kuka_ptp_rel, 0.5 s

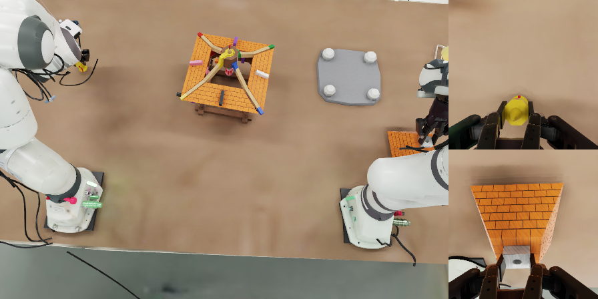R joints -6 -4 -25 -150 -20 118 -19, 224 -729 114, -51 -2 -86, 5 -100 -1, 38. L joints -30 18 32 -144 -39 171 26, 510 610 56, 24 6 -97, 21 -98 0, 34. Camera -262 -6 1205, 35 0 -94, 5 -100 2

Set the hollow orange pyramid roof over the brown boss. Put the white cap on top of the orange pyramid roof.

R: PTP_REL {A1 -0.03, A2 -5.99, A3 0.59, A4 1.52, A5 -0.61, A6 -7.40, A7 -0.22}
R: GRIP(0.4)
L: PTP_REL {A1 -12.63, A2 -6.27, A3 15.31, A4 -1.94, A5 14.62, A6 -4.36, A7 -11.34}
L: GRIP(0.0)
